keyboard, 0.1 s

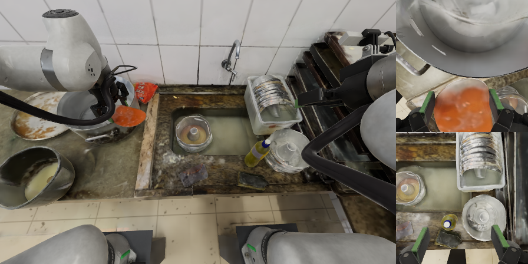R 326 323 292, -3 87 49, 100 0 6, 91. L -288 521 390, -1 100 -2, 41 2 91, 82. Camera 864, 4 86 52, 100 -5 0

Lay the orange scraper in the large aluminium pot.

L> a13 f1 w6 x10
